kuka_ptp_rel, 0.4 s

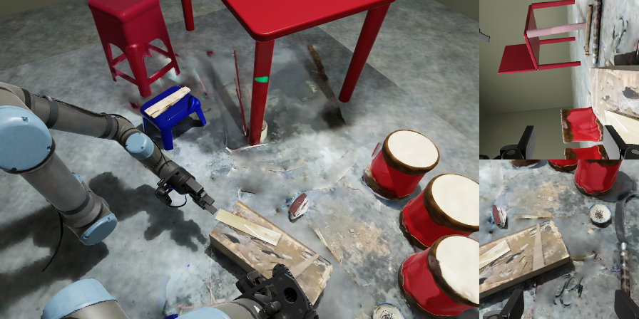R joints -72 -54 -111 -77 83 15, 378 -358 433, 51 2 -86, 2 -100 -1, 88. L joints -72 -90 -141 -113 -3 -101, 395 14 195, 33 -94 0, 8 3 -100, 68. Camera 260 -400 1034, 29 51 -81, 87 -49 0

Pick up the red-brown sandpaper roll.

L: PTP_REL {A1 4.84, A2 3.36, A3 -8.25, A4 -5.45, A5 -11.85, A6 6.63}
L: GRIP(67.8)
